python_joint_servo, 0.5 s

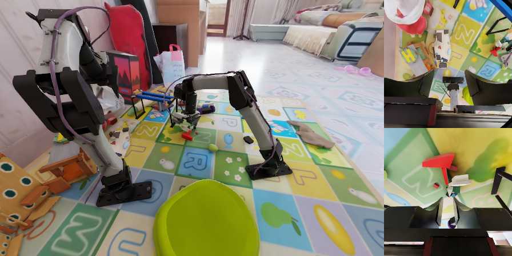R joints 42 133 117 -75 -8 -89, 339 -21 52, -11 9 -99, 75 66 -2, 28. L joints 11 85 110 -88 4 9, 270 356 300, 45 2 -89, 3 -100 -1, 87. Camera -300 100 550, 76 -14 -63, -17 -98 0
right.servo_j([0.734, 2.320, 2.043, -1.317, -0.137, -1.556])
right.gripper.move(0.028)
left.servo_j([0.199, 1.488, 1.919, -1.537, 0.073, 0.153])
left.gripper.move(0.087)

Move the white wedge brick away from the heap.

right.servo_j([0.743, 2.322, 1.973, -1.224, -0.134, -1.514])
right.gripper.move(0.027)
